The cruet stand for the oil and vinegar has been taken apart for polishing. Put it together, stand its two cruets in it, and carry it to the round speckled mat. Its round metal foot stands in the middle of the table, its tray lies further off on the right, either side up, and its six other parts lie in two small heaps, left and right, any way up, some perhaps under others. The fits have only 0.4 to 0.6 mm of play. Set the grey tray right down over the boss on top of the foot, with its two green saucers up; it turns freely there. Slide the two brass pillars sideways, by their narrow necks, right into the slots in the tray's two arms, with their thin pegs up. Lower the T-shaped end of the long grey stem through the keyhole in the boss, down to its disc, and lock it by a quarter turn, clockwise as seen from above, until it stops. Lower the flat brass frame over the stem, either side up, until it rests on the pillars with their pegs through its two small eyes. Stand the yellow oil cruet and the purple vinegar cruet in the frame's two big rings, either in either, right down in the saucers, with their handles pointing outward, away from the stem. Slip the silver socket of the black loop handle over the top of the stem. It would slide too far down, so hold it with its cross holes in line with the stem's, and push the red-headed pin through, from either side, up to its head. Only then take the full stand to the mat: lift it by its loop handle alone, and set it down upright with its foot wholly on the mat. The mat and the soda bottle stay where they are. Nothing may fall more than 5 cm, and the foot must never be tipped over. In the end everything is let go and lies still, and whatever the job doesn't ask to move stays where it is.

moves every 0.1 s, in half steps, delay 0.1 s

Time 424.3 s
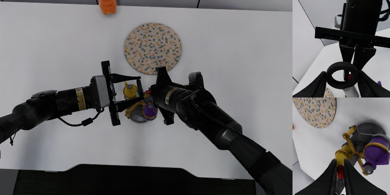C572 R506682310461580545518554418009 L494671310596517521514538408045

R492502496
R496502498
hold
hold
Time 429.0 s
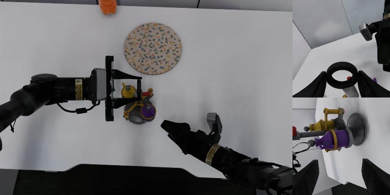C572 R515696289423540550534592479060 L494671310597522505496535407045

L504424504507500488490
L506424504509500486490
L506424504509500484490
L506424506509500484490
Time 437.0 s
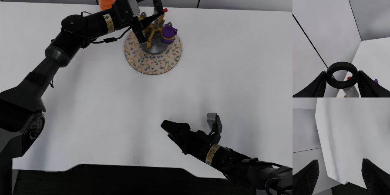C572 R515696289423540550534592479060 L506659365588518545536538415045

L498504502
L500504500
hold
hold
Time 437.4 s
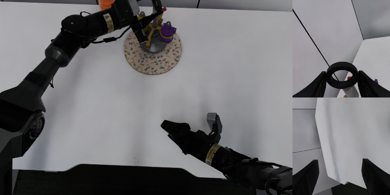C572 R515696289423540550534592479060 L505659366587518546537538415045

hold
hold
hold
hold
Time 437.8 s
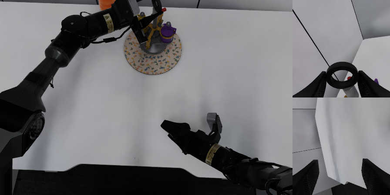C572 R515696289423540550534592479060 L505660366587519546537538415045

hold
hold
hold
hold
hold
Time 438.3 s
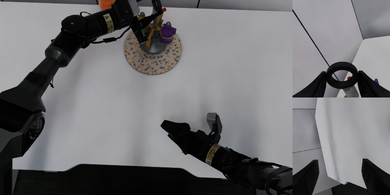C572 R515696289423540550534592479060 L505660366587519546537538415045

hold
hold
hold
hold
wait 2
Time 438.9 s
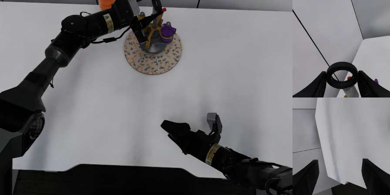C572 R515696289423540550534592479060 L505660366587519546536538415045

hold
hold
hold
hold
hold
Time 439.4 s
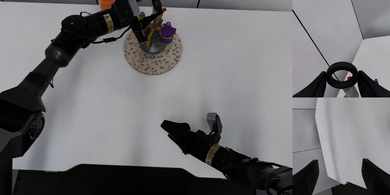C572 R515696289423540550534592479060 L505660366587519546536538415045

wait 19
L500512500
L500526500
L500536500
L500542502
L502542502
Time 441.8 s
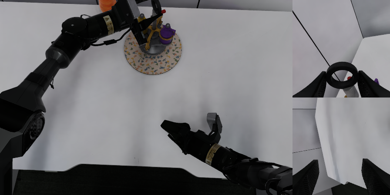C572 R515696289423540550534592479060 L505662365587519546536540416045

L502542502
L502538500
L502534500
L502530498
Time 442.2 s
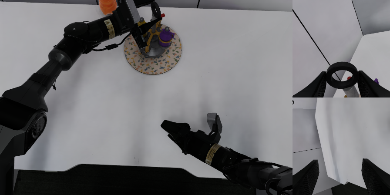C572 R515696289423540550534592479060 L505667366586520547537540416045

L502528498
L502522498
L504516496
L504514496
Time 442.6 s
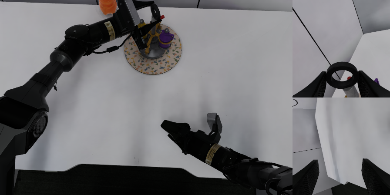C572 R515696289423540550534592479060 L504669366586519547537540416045

L504514496
L504514496498504496490
L504512496498504496490
L502512496498504498525
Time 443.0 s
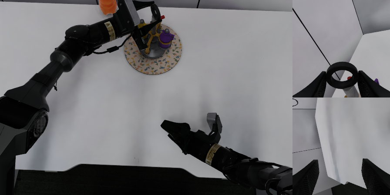C572 R515696289423540550534592479060 L505669366586519547537540416045

L500512498498502500525
L500512500498500500520
L492552504490496508500
L492582508487496513500
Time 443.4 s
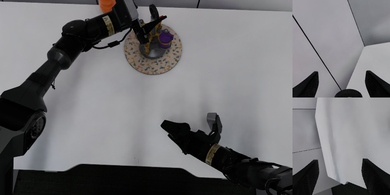C572 R515696289423540550534592479060 L506659365589509545537541417068

L492580508489496513500
L492564506490496510500
L494536504494498508500
L496510502
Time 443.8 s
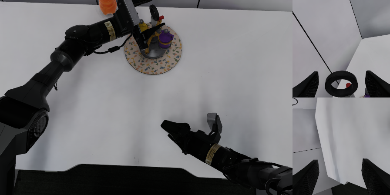C572 R515696289423540550534592479060 L506668365588516545537538415068

L480494493
L465488484
L449482472
L442468467504500496500
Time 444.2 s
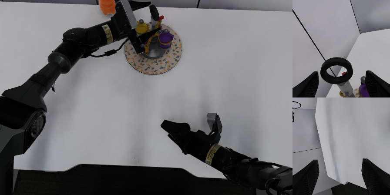C572 R515696289423540550534592479060 L502672363587520545536537414068

L449462468506500494500
L457462470506502494500
L475468481506502494500
L491474488504502494500
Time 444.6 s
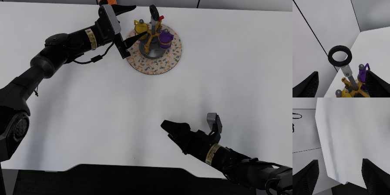C572 R515696289423540550534592479060 L493670359586520546537538415068

L502476492504502496500
L504478494504502496500
L504478494504502496500
L504478494504502496500
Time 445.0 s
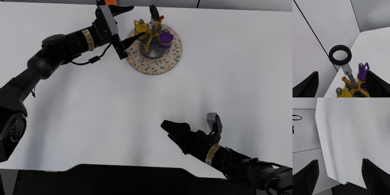C572 R515696289423540550534592479060 L492669359587520546537538415068

L504482496
L504488498
L502494498
hold
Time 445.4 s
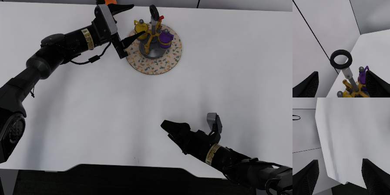C572 R515696289423540550534592479060 L492667358587518546537539415068

hold
hold
hold
hold
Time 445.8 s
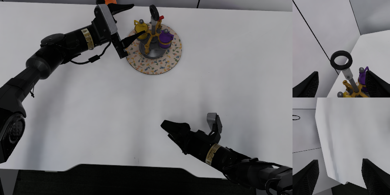C572 R515696289423540550534592479060 L492667358587517546537539415068

hold
hold
hold
hold
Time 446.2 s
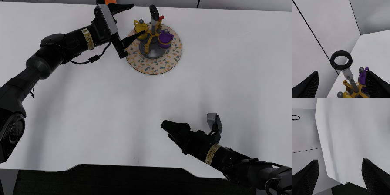C572 R515696289423540550534592479060 L492667358587517546537539415068

hold
hold
hold
hold
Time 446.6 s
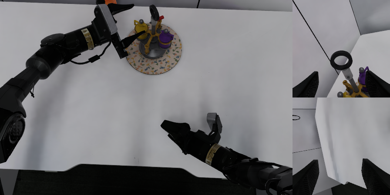C572 R515696289423540550534592479060 L492667358587517546537539415068

hold
hold
hold
hold
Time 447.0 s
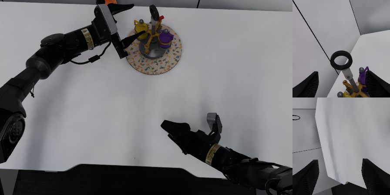C572 R515696289423540550534592479060 L492666358587517546537539415068

done
